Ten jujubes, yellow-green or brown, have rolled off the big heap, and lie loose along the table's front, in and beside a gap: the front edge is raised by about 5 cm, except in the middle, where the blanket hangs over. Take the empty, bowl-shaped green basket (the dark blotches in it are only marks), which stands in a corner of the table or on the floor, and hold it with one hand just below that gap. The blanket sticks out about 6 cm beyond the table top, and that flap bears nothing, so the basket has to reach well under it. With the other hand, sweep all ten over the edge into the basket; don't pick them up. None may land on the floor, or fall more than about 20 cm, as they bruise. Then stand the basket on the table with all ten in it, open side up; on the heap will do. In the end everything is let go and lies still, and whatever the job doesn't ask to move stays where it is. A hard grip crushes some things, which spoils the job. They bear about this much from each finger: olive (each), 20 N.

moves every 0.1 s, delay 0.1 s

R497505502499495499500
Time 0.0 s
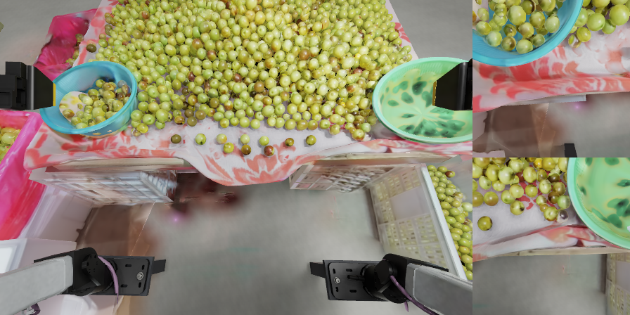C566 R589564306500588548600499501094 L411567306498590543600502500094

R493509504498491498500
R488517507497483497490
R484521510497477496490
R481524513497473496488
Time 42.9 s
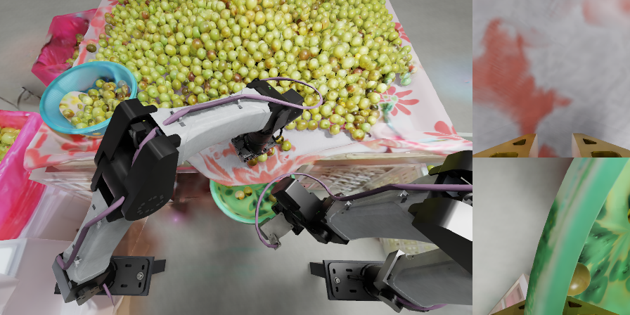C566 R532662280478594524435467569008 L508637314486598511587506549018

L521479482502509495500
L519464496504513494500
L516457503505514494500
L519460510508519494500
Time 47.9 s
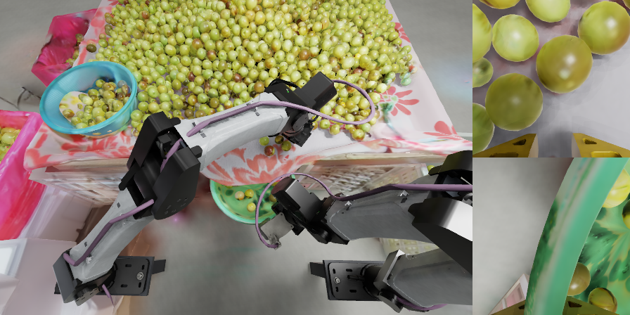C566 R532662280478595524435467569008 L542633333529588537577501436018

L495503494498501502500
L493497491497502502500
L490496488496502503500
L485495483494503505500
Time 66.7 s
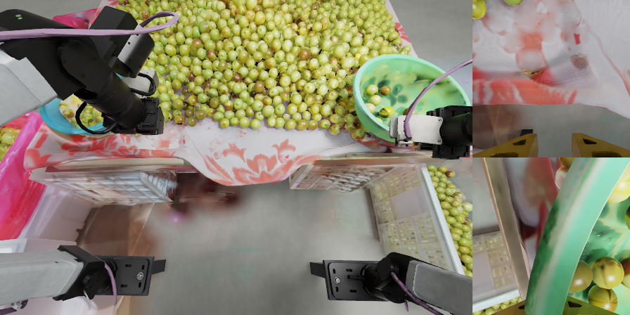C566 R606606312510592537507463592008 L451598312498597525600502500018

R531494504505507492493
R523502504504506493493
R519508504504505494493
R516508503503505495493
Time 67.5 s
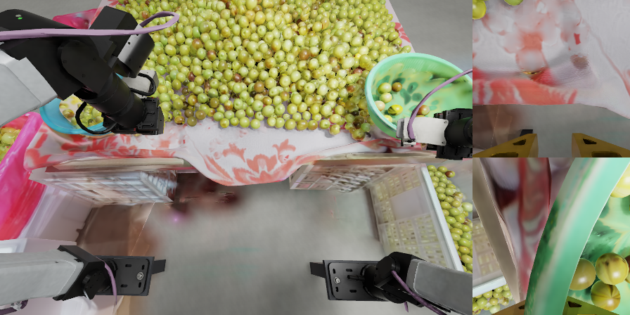C566 R614610314517590541508457590008 L451598312498597525600502500018

R507504493499504497493
R506505493498504497493
R506508493498503497493
R506506492498503497492
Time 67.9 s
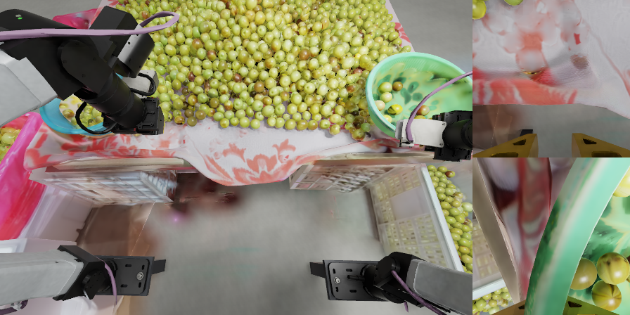C566 R614611314517589542509456589008 L451598312498597525600502500018

R506506492497503497492
R506506492496503497492
R506506492496503497492
R506505492496503497492
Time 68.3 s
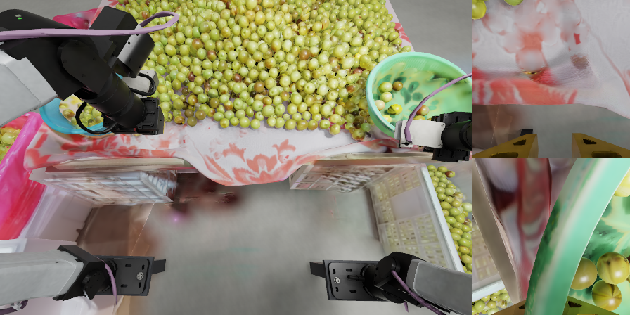C566 R614612315517589543509455589008 L451598312498597525600502500018

R506505492496503497492
R506505492496503497492
R506505492496503497492
R505505492496503497492
R505505492496503498492
R505505492496503497492
R505505492496503497492
R505504492496503498492
R506504492496503498492
R505504492496503497492
R505504492496503498492
R505508492496503498492
R505511492496503498492
R505511492496503498540
R505509492495502498540
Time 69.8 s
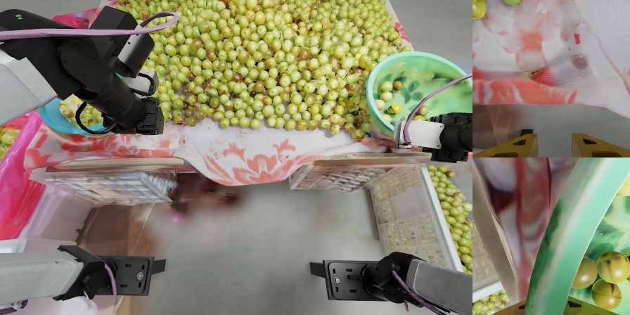C566 R615614314519589542509456589019 L451598312498597525600502500018

R502504494497501499528
R500490504504500500500
R500489505504500500500
R499489505504500500500
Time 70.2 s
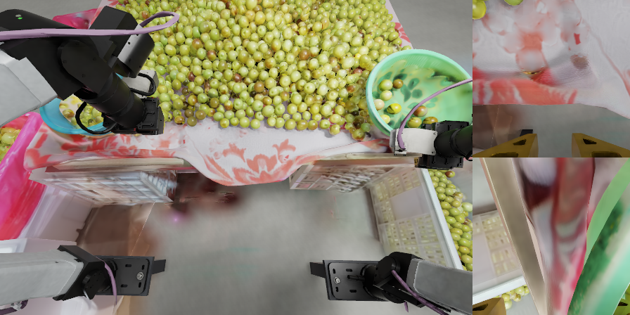C566 R616618311520591536510461592047 L451598312498597525600502500018

R497480500504500500500
R495470496504500500500
R492454488504500501500
R488443484504499501500
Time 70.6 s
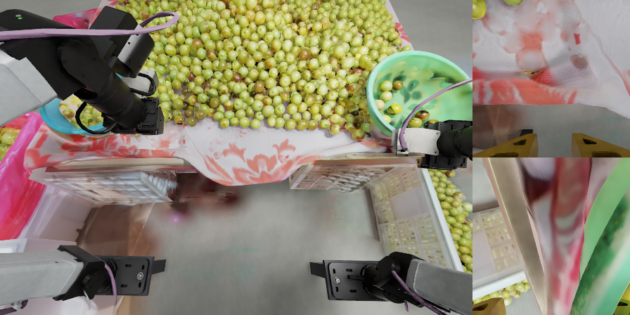C566 R615615310522591536510461591047 L451598312498597525600502500018

R486434483504499502500
R486430485504499502500
R487425491505499502500
R487424493506498503500
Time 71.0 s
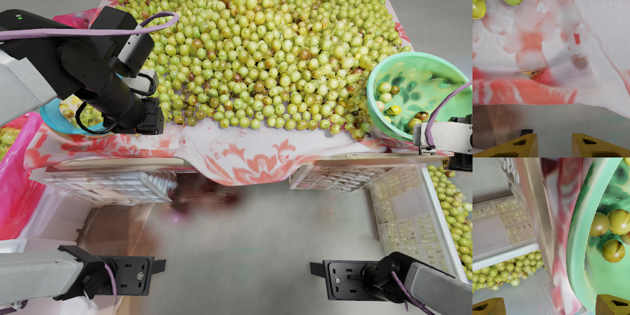C566 R613595302523591533511464593048 L451598312498597525600502500018

R488445498506498503500
R490468501506498503500
R491487505505498504500
R494489509507498503500
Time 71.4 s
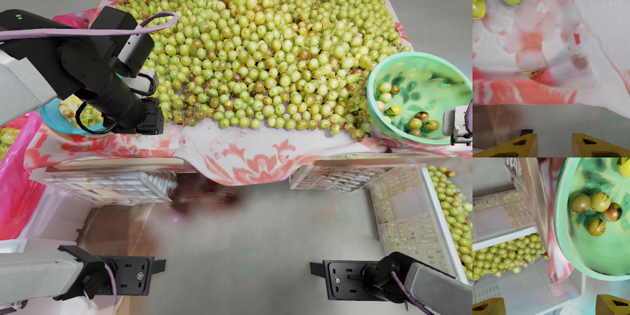C566 R611584298522593531511466594048 L451598312498597525600502500018

R495486514510498502500
R496485517511498501500
R497485517511498501500
R498486515510499500500
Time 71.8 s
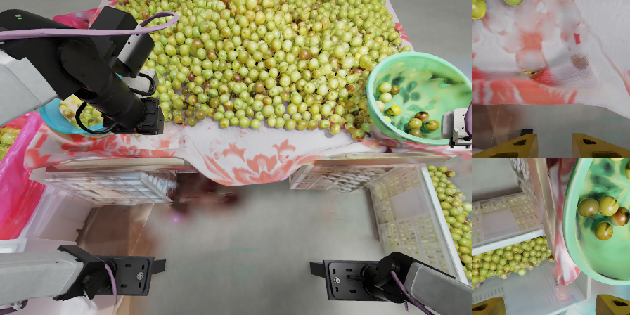C566 R610584298521592532511465593048 L451598312498597525600502500018

R499489511508499500500
R500493506505500500500
R500497503
hold
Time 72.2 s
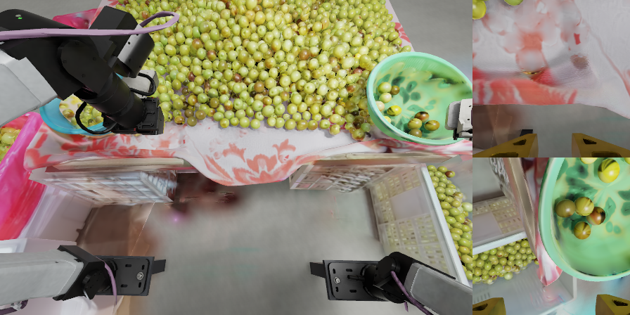C566 R610581301520590539511458590048 L451598312498597525600502500018

hold
hold
hold
hold
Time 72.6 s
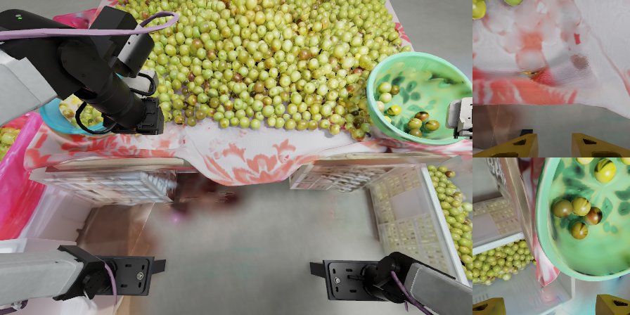C566 R610581301520590539511458590048 L451598312498597525600502500018

hold
hold
hold
hold
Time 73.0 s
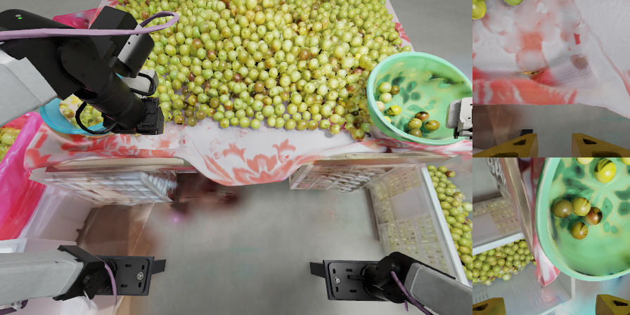C566 R610581301520590539511458590048 L451598312498597525600502500018

hold
hold
hold
hold
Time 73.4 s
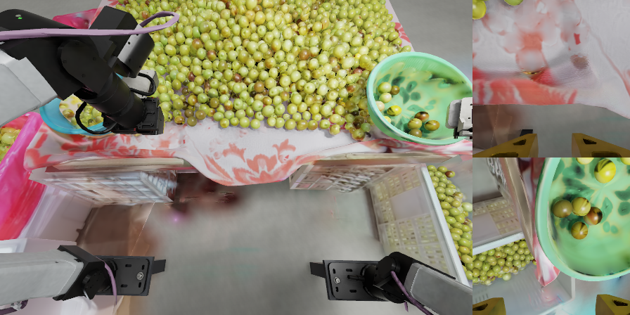C566 R610581301520590539511458590048 L451598312498597525600502500018

done
